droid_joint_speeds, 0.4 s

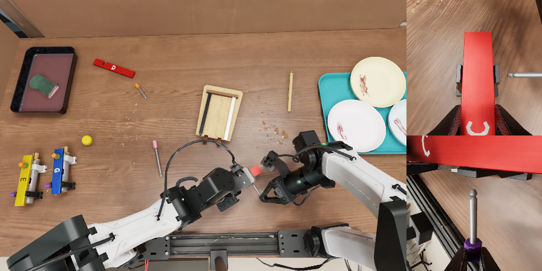R joints 8 85 33 -56 -43 -28, 122 -120 66, -31 64 -70, 34 -61 -71, 12. L joints -59 80 26 10 1 2, 168 -42 71, 34 -62 -71, -88 -48 0, 26. Camera 63 38 795, 33 2 -95, -2 -100 -3

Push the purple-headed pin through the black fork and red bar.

[0.00, 0.00, 0.00, 0.00, 0.00, 0.00, 1.00, 0.00, 0.00, 0.00, 0.00, 0.00, 0.00, 1.00]
